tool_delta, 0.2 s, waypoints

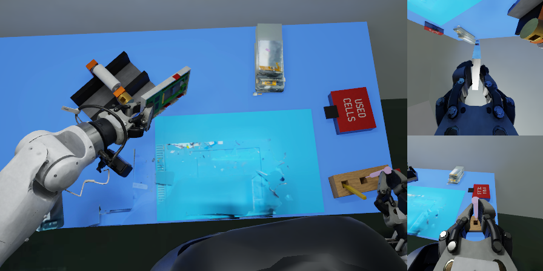R 406 847 130, -19 21 96, 98 -1 19, 9. L -126 810 270, 61 54 57, -76 21 61, 14. Camera 1005, 0 97 25, 100 0 0

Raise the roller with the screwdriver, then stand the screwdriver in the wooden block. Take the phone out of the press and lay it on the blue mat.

R500500500500500500491 L492492503500501496486
